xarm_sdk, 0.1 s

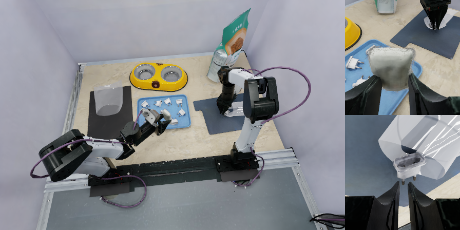R 276 -296 39, -10 -14 -98, -68 -72 18, 12. L 213 15 141, 61 -79 -2, -79 -61 0, 34. Camera -190 12 889, 49 -3 -87, -10 -99 -2
right.set_servo_cartesian([275.8, -295.9, 39.4, 169.9, -1.3, -43.1])
right.set_gripper_position(124)
left.set_servo_cartesian([213.5, 15.2, 140.6, 179.2, -88.7, -51.6])
left.set_gripper_position(339)

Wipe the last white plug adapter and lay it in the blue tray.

right.set_servo_cartesian([273.0, -293.8, 31.6, 168.9, -0.2, -42.6])
right.set_gripper_position(118)
left.set_servo_cartesian([213.5, 15.3, 140.5, 179.5, -88.8, -52.0])
left.set_gripper_position(0)
